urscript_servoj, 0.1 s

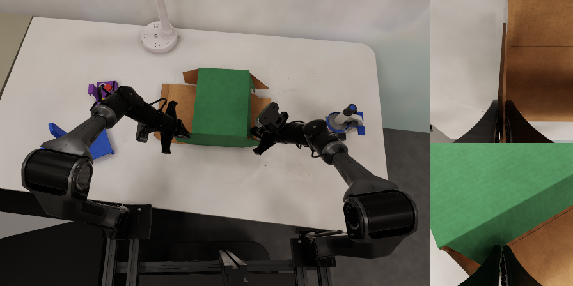R joints 8 92 -47 67 37 -96, 313 -87 102, 28 62 -73, 86 -50 -9, 0. L joints -7 95 -53 -44 62 -73, 274 131 100, 3 -58 -82, 100 5 0, 3. Camera -23 2 878, 34 4 -94, 12 -99 0
servoj([0.1406, 1.6110, -0.8280, 1.1650, 0.6450, -1.6680]) # right
rq_move(255) # right
servoj([-0.1198, 1.6641, -0.9304, -0.7665, 1.0788, -1.2748]) # left
rq_move(247) # left

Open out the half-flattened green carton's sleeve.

servoj([0.1881, 1.6464, -0.8225, 1.2043, 0.6285, -1.6953]) # right
servoj([-0.1166, 1.6737, -0.9147, -0.7522, 1.0831, -1.2810]) # left
rq_move(164) # left
